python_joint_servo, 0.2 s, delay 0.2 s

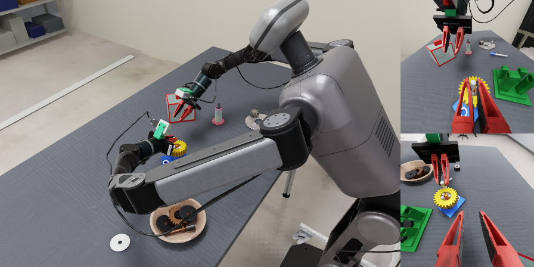R joints 25 147 -82 -1 -30 -24, 504 -27 155, 21 79 -58, 98 -19 9, 29. L joints -16 138 -91 -61 38 99, 449 90 140, -3 -94 -33, -99 6 -9, 9. Camera -140 808 906, 42 -66 -63, -84 -54 0
right.servo_j([0.436, 2.567, -1.426, -0.020, -0.532, -0.427])
right.gripper.move(0.029)
left.servo_j([-0.281, 2.405, -1.583, -1.061, 0.661, 1.730])
left.gripper.move(0.009)

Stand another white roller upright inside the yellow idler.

right.gripper.move(0.030)
left.servo_j([-0.236, 2.458, -1.617, -1.145, 0.644, 1.726])
left.gripper.move(0.000)
